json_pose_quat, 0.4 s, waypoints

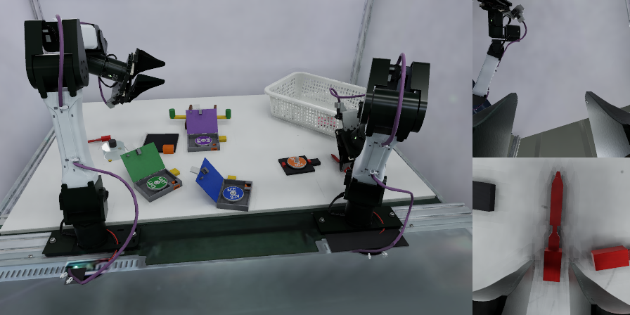R 212 -365 21, 56 13 -82, 21 -98 -1, 36. L 374 161 255, 16 -89 -43, 93 0 36, 72. Camera -575 52 607, 82 -9 -56, -11 -99 0
{"right": {"position": [0.212, -0.365, 0.021], "rotation": [0.036, -0.949, -0.097, -0.298], "gripper": 0.036}, "left": {"position": [0.374, 0.161, 0.255], "rotation": [0.472, 0.660, 0.527, -0.254], "gripper": 0.072}}

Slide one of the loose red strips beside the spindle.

{"right": {"position": [0.213, -0.365, 0.017], "rotation": [0.031, -0.948, -0.100, -0.301]}, "left": {"rotation": [0.472, 0.660, 0.526, -0.253], "gripper": 0.073}}
